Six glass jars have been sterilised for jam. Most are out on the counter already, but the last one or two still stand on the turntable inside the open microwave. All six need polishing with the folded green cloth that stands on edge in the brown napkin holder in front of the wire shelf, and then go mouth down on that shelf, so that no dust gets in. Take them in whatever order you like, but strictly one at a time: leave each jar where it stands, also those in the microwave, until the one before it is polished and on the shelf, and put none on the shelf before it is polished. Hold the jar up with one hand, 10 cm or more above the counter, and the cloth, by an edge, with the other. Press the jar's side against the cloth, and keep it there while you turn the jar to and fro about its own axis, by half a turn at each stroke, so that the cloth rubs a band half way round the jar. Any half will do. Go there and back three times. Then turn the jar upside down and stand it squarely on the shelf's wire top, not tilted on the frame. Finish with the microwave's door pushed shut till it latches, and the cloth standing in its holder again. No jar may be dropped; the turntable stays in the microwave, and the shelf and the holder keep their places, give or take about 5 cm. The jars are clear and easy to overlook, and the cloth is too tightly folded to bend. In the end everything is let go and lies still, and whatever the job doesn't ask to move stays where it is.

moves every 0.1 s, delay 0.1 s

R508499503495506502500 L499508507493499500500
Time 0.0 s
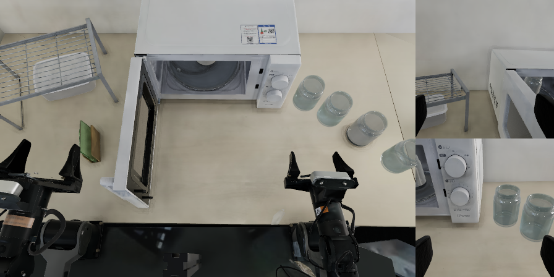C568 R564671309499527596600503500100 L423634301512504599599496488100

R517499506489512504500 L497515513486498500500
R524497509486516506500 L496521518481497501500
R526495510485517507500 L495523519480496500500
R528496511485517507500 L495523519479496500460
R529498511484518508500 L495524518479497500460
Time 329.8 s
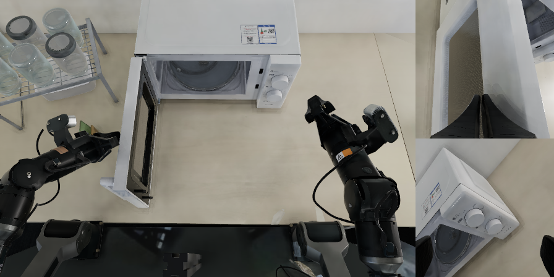C568 R564643322498549587564567463099 L447660317550562561581443491000

L538496498506510494500
L543496498505509492500
L545497500504507492500
L540498502502505494500
L539499506501503494500
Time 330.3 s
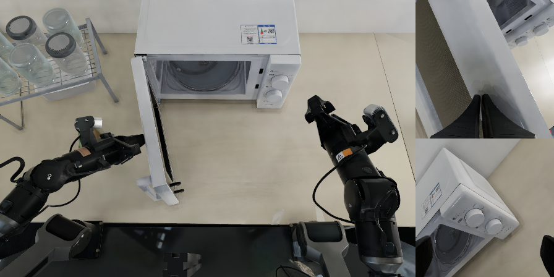C568 R564643322498549587564567463099 L463659315564554555574438474000

L541498509501502495500
L539496510502501495500
L539494514503498496500
L540495517503496496500
L537494518503495496500
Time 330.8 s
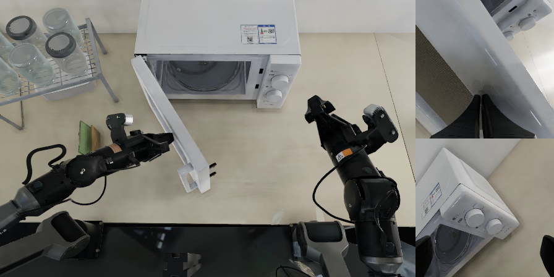C568 R564643322498549587564567463099 L479661317568552552570434473000

L537494521505494496500
L537494524506492497500
L536493525506491496500
L534493528506488496500
L533493531507487496500
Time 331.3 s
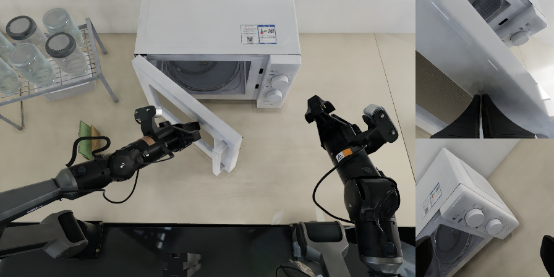C568 R564643322498549587564567463099 L495661325565547559570433476000

L531494531507487497500
L528494534507485496500
L527494535508484495500
L519494528507487496500
L516494527507487496500
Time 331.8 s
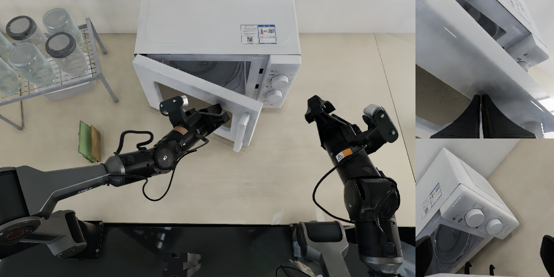C568 R564643322498549587564567463099 L508661337555539574571431483000

L515494528507487496500
L515494528507486495500
L512494527507486495500
L509495522506488495500
L507495519505490496500
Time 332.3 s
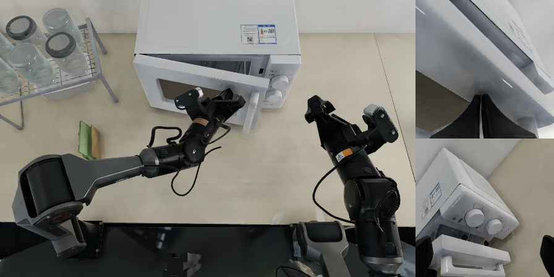C568 R564643322498549587564567463099 L515661348543530585569429490000

L505496515504492497500
L504496512504493497500
L503496511504493497500
L503496510504494497500
L502496510503494497500
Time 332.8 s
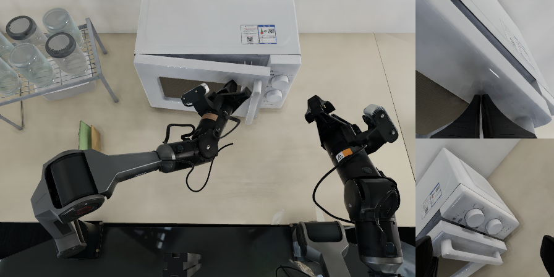C568 R564643322498549587564567463099 L517661354536525590567427493000

L502496511503494498500
L501495512504493498500
L499495515505492498500
L497494518505492498500
L495494521505491497500
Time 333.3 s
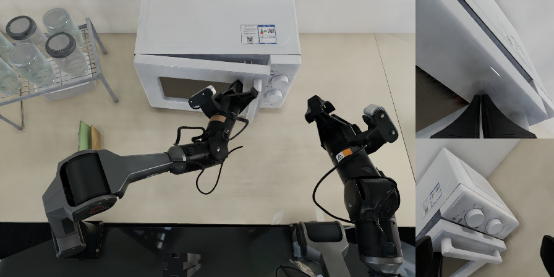C568 R564643322498549587564567463099 L521661354533522592565425495000

L493494523505491497500
L492493525505491497500
L490493522504493498500
L489493519503494499500
L488494516503495500500
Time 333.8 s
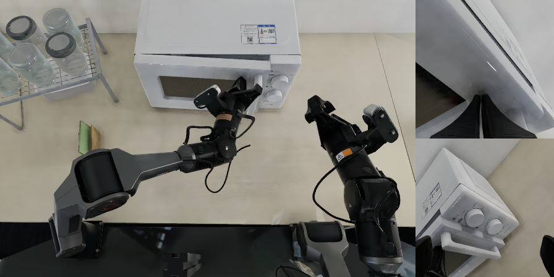C568 R564643322498549587564567463099 L523661357529519594563423496000

L489494513503495500500
L494496495502497500500
L497497483
L496497477
L497496480
